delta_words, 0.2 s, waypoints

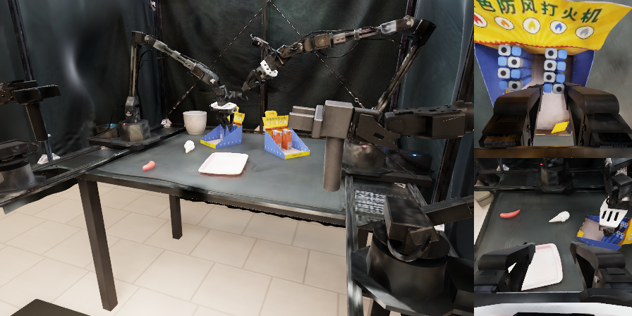R 37 76 1030, -77 57 28, 34 1 94, 45. L -44 274 1265, 27 94 20, 66 -3 -75, 24. Camera 350, 0 32 95, 100 0 0

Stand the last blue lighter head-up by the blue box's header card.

R right 0 tipaway 0 open 1 L right 0 tipaway 1 open 13
